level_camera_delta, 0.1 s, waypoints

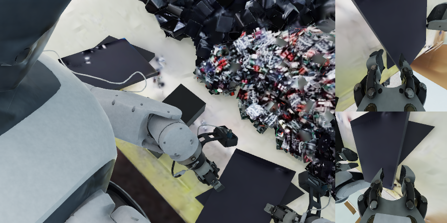R 280 943 148, -26 86 44, 81 44 -37, 45. L 129 944 227, 52 81 -28, 42 -53 -74, 39. Camera 987, 0 91 42, 100 0 0

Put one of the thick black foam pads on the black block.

R493504504500500501499 L504506497500499502499
